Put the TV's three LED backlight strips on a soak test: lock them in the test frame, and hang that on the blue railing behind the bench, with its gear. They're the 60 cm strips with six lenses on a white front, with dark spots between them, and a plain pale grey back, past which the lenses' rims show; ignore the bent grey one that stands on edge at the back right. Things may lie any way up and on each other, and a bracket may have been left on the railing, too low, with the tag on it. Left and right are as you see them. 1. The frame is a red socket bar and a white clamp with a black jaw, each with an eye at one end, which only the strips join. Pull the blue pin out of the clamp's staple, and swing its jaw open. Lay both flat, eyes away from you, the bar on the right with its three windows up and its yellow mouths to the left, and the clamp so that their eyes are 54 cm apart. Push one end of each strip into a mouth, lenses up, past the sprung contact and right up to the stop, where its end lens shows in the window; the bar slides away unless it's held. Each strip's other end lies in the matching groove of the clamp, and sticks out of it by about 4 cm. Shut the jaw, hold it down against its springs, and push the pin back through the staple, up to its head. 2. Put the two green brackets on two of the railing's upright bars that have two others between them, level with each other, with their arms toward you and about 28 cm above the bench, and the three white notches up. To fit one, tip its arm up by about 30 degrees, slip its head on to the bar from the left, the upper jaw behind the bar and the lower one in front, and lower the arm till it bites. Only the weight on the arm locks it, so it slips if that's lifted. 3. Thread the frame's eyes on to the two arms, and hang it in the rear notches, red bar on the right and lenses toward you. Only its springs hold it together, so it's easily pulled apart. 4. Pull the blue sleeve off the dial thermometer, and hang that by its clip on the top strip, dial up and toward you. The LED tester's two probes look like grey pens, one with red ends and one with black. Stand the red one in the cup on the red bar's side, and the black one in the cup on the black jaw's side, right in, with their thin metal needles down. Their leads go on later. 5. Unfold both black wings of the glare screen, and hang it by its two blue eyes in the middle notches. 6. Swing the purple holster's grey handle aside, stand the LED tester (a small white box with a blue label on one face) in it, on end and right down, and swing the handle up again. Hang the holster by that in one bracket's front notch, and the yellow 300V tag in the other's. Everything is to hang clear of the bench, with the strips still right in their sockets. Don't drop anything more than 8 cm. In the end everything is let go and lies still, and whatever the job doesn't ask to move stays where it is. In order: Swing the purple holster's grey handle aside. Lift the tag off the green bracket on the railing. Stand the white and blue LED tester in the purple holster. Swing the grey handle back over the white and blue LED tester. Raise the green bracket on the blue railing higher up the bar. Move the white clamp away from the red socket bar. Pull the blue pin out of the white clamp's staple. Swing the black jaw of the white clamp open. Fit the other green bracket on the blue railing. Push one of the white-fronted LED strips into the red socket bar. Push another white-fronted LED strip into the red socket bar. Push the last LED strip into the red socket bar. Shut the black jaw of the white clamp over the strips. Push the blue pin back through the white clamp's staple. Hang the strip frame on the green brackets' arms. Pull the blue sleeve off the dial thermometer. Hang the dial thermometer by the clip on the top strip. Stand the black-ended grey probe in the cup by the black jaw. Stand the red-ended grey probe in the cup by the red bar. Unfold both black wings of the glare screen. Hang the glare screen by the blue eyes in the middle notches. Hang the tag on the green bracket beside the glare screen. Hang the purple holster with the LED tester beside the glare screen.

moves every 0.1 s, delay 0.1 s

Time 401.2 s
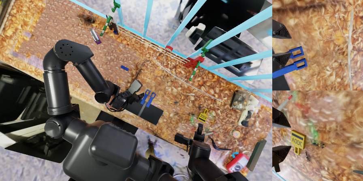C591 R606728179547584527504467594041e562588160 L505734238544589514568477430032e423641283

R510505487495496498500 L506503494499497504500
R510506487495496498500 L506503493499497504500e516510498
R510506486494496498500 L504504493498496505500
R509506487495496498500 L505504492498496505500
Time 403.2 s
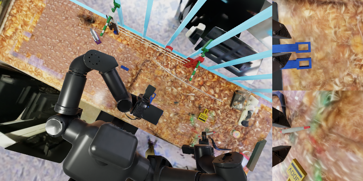C591 R621738160548586515480495598041e570601172 L512741230515598516586495449032e448651277

R503504497 L501502499
R503504497499498500500 L502502499500499501500
R503504497 L501503498500499501500
R504503497 L501502498500498502500
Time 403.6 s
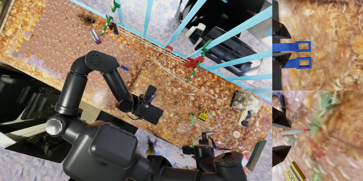C591 R622739160548587515477496597041e571602172 L513742229513598515587496450032e449652276

R503502497499499500500 L500502499
R503502498 L502501499
R502502497499499500500 L501501499
R502502498 L501501499500499501500
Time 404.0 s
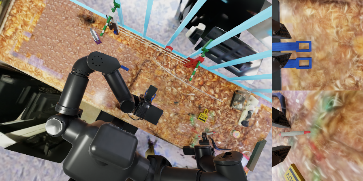C591 R622740159548587514477497597041e572603172 L513742229511598515587497451032e450652276

R502502498499499499500 L500502499
R503502498
R501503498 L500501499
R501503499499499500500 L501502499500499501500
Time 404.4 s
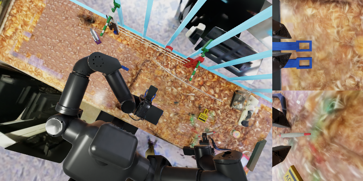C591 R623740158548586514476498597041e572604173 L513743229511598515588498452032e451653275

R502502499 L501502499
R503502499
R503502499499499500500 L500501499500499501500
R502502499 L501501500
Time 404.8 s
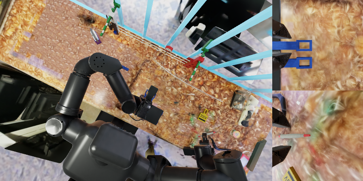C591 R624741157548587513475499597041e573605173 L513743228509598516588499453032e452653275

R501502499 L501501499
hold
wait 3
R503503501 L500503500
R504505501 L500505501
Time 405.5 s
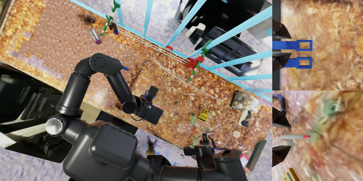C591 R625742157548587513474500597041e573606173 L513744228509598516588500453032e453654274

R504506501 L500506501
R503506501 L500505501
R504505501 L500505500
R503505501 L500504500
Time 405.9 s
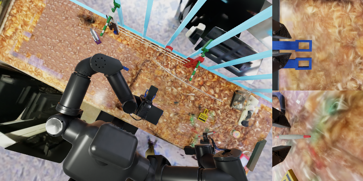C591 R626744158548587513474500597041e575608173 L513746228509598516589500454032e453655274

R503505501 L500504500
R502504501 L500504500
R502503501 L500504500
R502503501 L500503500
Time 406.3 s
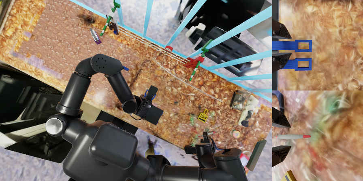C591 R627745158548587513474500597041e575609173 L513747228509598516589500454032e453655274

R502503500 L500503500
R501503500 L500503500
R501503500 L500502500
R501503500 L500502500
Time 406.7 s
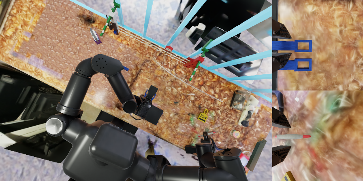C591 R628746158548587513474500597041e576610172 L513748229509598516589500454032e453656274

R501502500 L500502500e498506500
R501502500 L500503500e498506500
R502502501500499500500 L500503500
R502503500 L500502501
